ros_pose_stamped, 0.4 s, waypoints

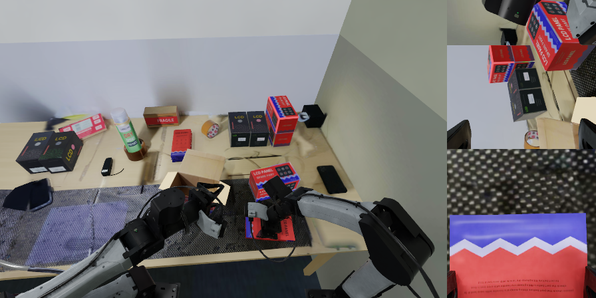R 232 -65 34, 1 45 -89, 100 -1 1, 85. L 221 83 248, 66 -68 -32, -29 16 -94, 74. Camera -106 49 810, 68 3 -73, 4 -100 -1
right_pose: {position: {x: 0.2325, y: -0.0646, z: 0.0338}, orientation: {x: -0.690, y: -0.686, z: -0.166, w: 0.159}}
right_gripper: {position: 0.0850}
left_pose: {position: {x: 0.2213, y: 0.0827, z: 0.2475}, orientation: {x: -0.340, y: 0.738, z: -0.551, w: 0.192}}
left_gripper: {position: 0.0744}

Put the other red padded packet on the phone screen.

right_pose: {position: {x: 0.2332, y: -0.0655, z: 0.0231}, orientation: {x: -0.700, y: -0.681, z: -0.157, w: 0.148}}
right_gripper: {position: 0.0747}
left_pose: {position: {x: 0.2213, y: 0.0827, z: 0.2474}, orientation: {x: -0.339, y: 0.738, z: -0.550, w: 0.192}}
left_gripper: {position: 0.0746}
